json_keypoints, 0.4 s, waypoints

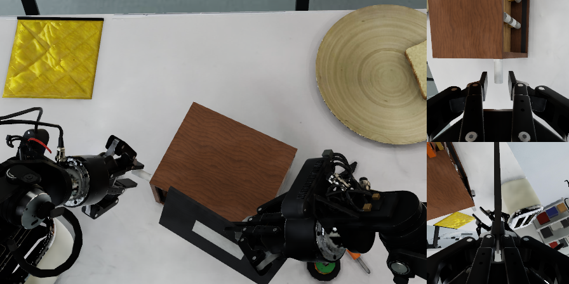R 281 -31 288, 17 70 -69, -81 50 31, 6. L 409 130 148, 31 -45 -84, -76 41 -50, 31. Camera 101 5 1175, 33 -1 -94, -3 -100 0
{"right": {"points": [260.0, -115.5, 370.5, 291.3, -37.7, 283.7, 270.4, -24.8, 291.6]}, "left": {"points": [372.5, 183.8, 248.8, 390.0, 140.1, 135.5, 428.9, 119.2, 161.0]}}

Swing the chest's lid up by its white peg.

{"right": {"points": [259.9, -115.6, 370.4, 288.8, -36.3, 284.5, 272.7, -26.2, 290.6]}, "left": {"points": [377.9, 173.2, 227.0, 394.4, 129.8, 113.3, 434.1, 108.1, 139.4]}}
